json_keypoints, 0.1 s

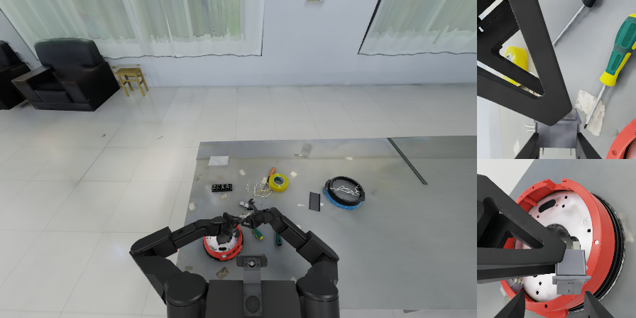R 388 18 168, 6 78 -63, 65 -51 -57, 41. L 402 55 160, 47 -72 -52, -55 22 -80, 25. Camera -91 21 1158, 69 3 -72, 2 -100 -2
{"right": {"points": [380.8, -75.0, 243.6, 367.7, 33.6, 185.5, 407.5, 2.7, 151.0]}, "left": {"points": [345.3, 141.1, 222.3, 389.3, 60.0, 142.4, 414.2, 50.3, 178.4]}}

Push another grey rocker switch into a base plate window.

{"right": {"points": [382.7, -72.3, 242.4, 369.4, 36.6, 184.7, 409.5, 5.5, 149.7]}, "left": {"points": [345.3, 141.1, 222.3, 396.2, 57.3, 152.3, 407.3, 53.0, 168.4]}}
